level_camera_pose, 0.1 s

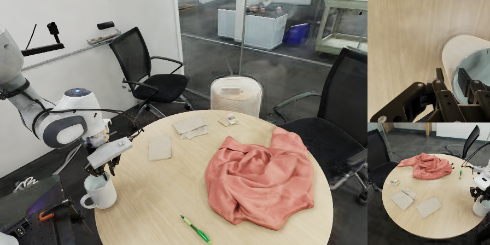R -330 630 549, -2 100 -2, -73 -3 -68, 26. Camera 745, -5 60 80, 100 9 0
R417657387498600498427497432026

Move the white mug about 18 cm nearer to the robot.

R417657387498600498427497432028
